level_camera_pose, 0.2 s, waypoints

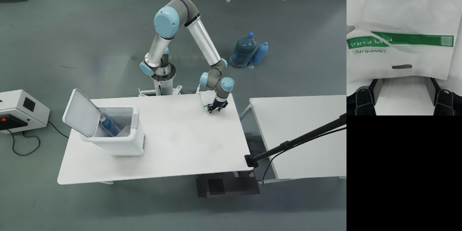R 313 949 556, 0 100 0, 97 0 24, 65. Camera 959, 0 88 48, 100 -1 0
R578737389500600500597500524065

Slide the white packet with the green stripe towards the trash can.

R577737393500600501598500522066
